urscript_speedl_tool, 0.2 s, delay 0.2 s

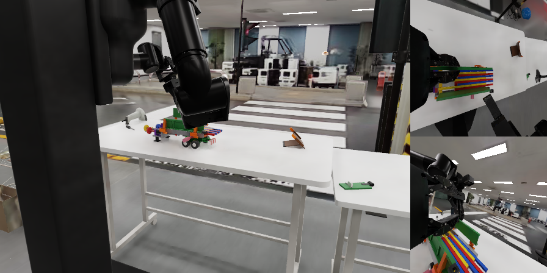R -71 172 1293, -6 4 100, 26 96 -2, 59. L -99 261 1407, 44 87 -22, -46 0 -89, 9. Camera 412, 0 27 96, 100 0 0

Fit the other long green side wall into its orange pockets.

speedl(in_tool([0.000, 0.000, 0.000, 0.00, 0.00, 0.00]), a=5) # right
rq_move(105) # right
speedl(in_tool([-0.008, 0.000, 0.010, 0.00, 0.00, 0.00]), a=5) # left
rq_move(255) # left
